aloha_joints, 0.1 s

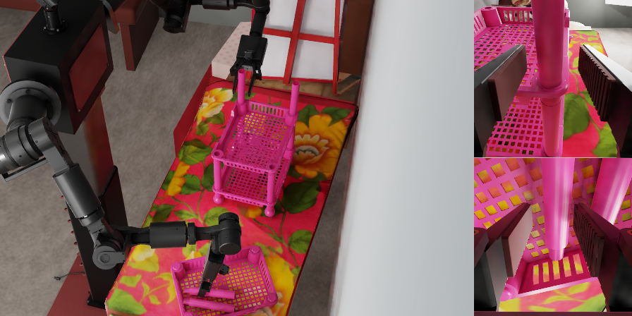R joints -62 73 90 -67 33 105 10, 453 -330 45, -23 -4 -97, 14 -99 1, 36. L joints 77 74 -114 -78 -99 90 83, 405 314 291, 4 -96 -28, -100 -5 0, 45. Camera 875 -1471 1961, -18 65 -74, 96 26 0
[1.346, 1.294, -1.984, -1.360, -1.733, 1.569, 1.450, 0.53, -1.078, 1.272, 1.568, -1.168, 0.578, 1.824, 0.175, 0.43]

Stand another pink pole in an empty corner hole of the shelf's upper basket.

[1.360, 1.203, -2.024, -1.383, -1.761, 1.599, 1.375, 0.60, -1.091, 1.280, 1.564, -1.150, 0.575, 1.793, 0.165, 0.41]
